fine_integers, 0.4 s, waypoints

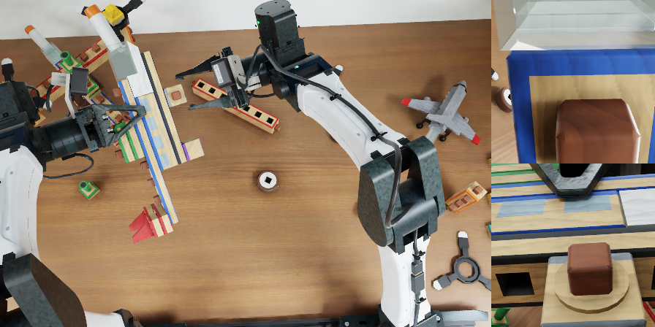R 400 111 290, -28 96 -7, 83 28 48, 48. L 361 198 296, 39 -91 -13, -49 -32 81, 32. Camera 30 27 893, 36 -1 -93, -5 -100 -1
40033,11050,29031,-6882,-16881,-13316,4760,36096,19828,29627,17519,-1840,7464,3175

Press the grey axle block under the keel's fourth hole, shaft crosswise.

42169,8406,29724,-7191,-17320,-13305,4782,35982,19703,29793,17431,-1909,7474,0
